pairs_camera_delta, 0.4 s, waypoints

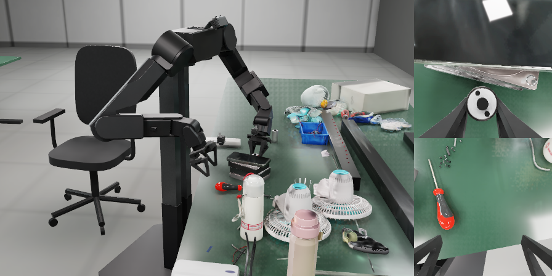R 14 114 1706, 44 88 19, -29 34 -90, 98. L 216 83 2007, -22 95 -23, -91 -12 39, 34. Base. Camera 828, 0 -94 -34

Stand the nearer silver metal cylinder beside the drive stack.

R: grip=+2 | L: position x=+1 y=+2 z=+0 rotation rx=-0.4 ry=+0.0 rz=+0.0 grip=+16 | base forward=+0 left=+0 turn_left=+0.0
